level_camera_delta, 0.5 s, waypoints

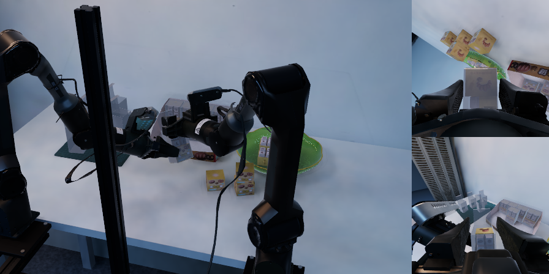R -76 602 1084, -55 22 80, 83 7 55, 53. L -93 682 1053, 85 44 28, -48 47 74, 47. Camera 803, 0 52 86, 100 0 0

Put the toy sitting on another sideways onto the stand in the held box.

R522474472484504475480 L488525492525533512490
